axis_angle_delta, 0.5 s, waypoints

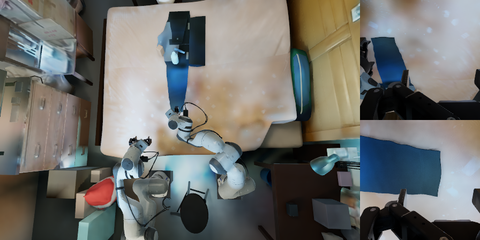R 577 130 135, 42 -1 -91, -91 4 -42, 88. L 353 355 405, 50 1 -86, 4 100 4, 88. Camera 264 -26 1721, 16 8 -98, 0 -100 -8

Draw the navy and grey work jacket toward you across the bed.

right position: 0.9 0.8 -1.1; rotation: -0.56 0.01 0.83 1.5
